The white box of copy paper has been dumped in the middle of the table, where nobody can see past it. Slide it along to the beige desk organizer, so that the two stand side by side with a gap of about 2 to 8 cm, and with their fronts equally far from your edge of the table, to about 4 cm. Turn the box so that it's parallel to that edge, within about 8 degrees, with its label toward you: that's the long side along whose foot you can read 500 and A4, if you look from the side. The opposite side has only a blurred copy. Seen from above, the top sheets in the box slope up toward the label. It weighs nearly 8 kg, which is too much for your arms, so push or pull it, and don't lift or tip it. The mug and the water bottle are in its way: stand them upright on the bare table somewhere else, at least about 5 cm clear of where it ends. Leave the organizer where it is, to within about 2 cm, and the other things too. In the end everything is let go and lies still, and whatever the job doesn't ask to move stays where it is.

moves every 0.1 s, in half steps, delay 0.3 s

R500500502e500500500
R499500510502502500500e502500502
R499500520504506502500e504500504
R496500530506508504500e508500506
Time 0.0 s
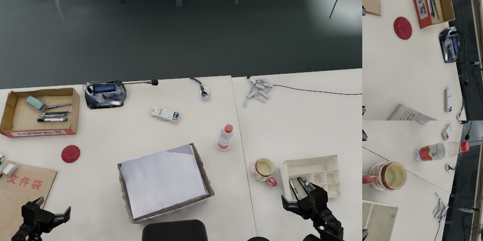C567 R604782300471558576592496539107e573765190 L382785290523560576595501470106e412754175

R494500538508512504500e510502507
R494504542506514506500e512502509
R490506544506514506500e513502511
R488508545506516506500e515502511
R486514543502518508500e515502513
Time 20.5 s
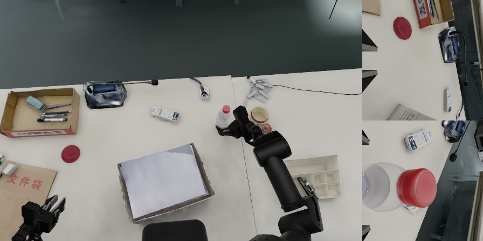C567 R545801380447557563576500565101e596759264 L382785290523560577595501470018e407748173

R513492491
R513496491
R511496491
R509496490
R508496492
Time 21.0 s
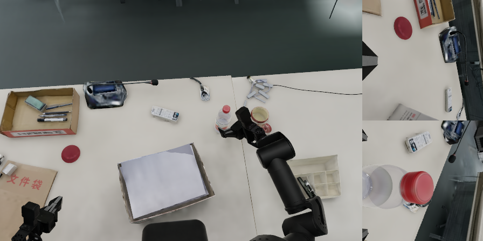C567 R547798378447557563576500565107e598758262 L382785290523560576595501470000e407747173

R508498494
R508498494 Le494490498
R508498494 Le492490498
R508498494
R506498492
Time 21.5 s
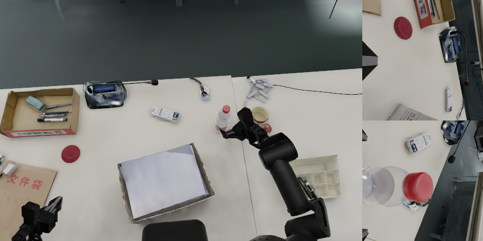C567 R548797376447557563576500565107e600757261 L382785290523560576595501470000e407747173

R506496492
R508496494
R508498494
R508498494
R506498494
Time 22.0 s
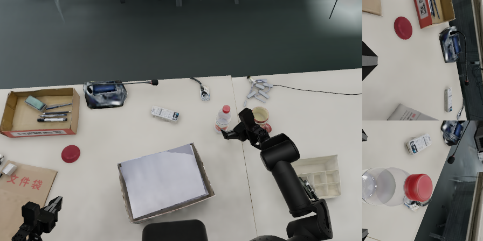C567 R549795375447557563576500565107e601756259 L382785290524560576595501470000e406746172

R506500496
R504502498
R504504498
R504502498
R504502498
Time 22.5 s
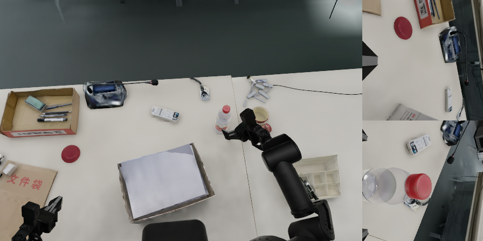C567 R550794374447557563576500565107e602756259 L382785290523560576595501470000e406746172

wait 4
R500504496e500502496
R503514484e503504486
R504526468498502496500e507506472
R507538450498502494500e512506457
R505546434498502494500e517506445
R506554418496502492500e520502433
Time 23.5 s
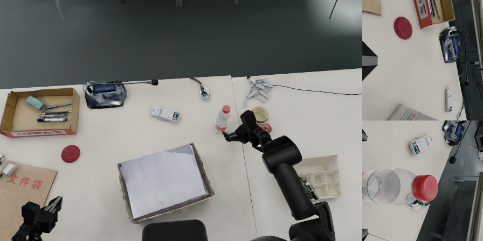C567 R551796372448558563577500564107e603756256 L382785290523560576595501470000e406746172

R501554404496500492500e522496425
R498552394496500492500e524490419
R494548384494500492500e524482415
R489540375494498494500e524474415
R483530371494496494500e524464417
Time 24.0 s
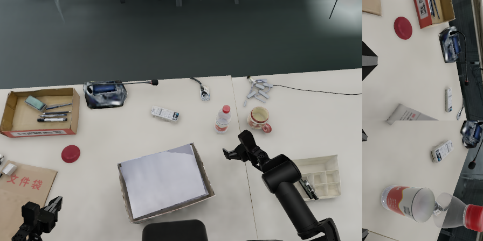C567 R552807353453562563578495563107e607756241 L382785290523560576595501470000e406746172

R475522368494496494500e524456423
R467510370494494498500e524450431
R463500372494492500500e521446439
R462492378494494500500e521444447
R458484386494494502500e518444457
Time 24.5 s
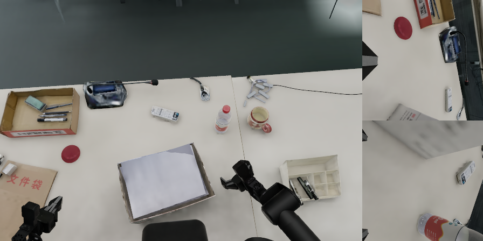C567 R548815323456567560576492564107e613748222 L382785290523560576595501470000e406746172

R455480398494494504500e516448469
R459476410494494504500e513452477
R464474424494494504500e511458483
R469476440496496504500e509466488
R476482457496498504500e506476492
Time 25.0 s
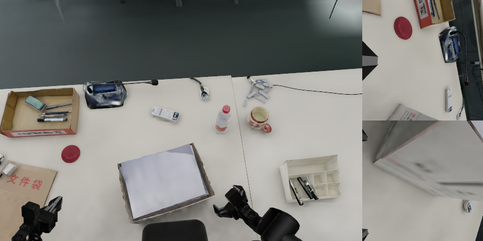C567 R538811296453569555573496568107e618735211 L382785290523560576595501470000e406746172

R485488473e504486496
R495494490e502494498
hold
hold
hold
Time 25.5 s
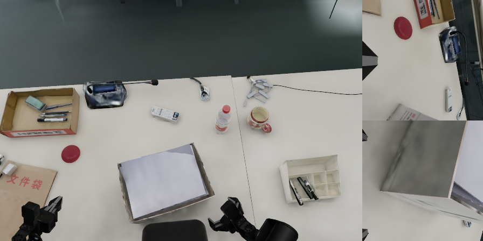C567 R533807284450570552572500570107e620729208 L382785290523560576595501470000e406746172

hold
L502502506502502498500e500506504
L511510519504504494500e497518516
L524522539509510486500e494538532
L541532558515518481500e491554552
L554540575517524479500e488564567
L571546588517530477500e487568585
